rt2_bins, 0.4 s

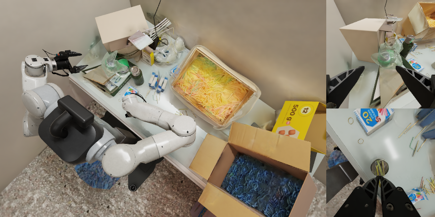R 203 -59 101, -1 -3 -100, 85 -52 1, 4. L 252 406 232, 75 -31 -58, -37 -93 0, 82. Camera 153 -295 1231, 16 12 -98, 60 -80 0

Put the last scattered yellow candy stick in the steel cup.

0 127 128 112 128 129 128 249 128 128 128 128 128 128 0
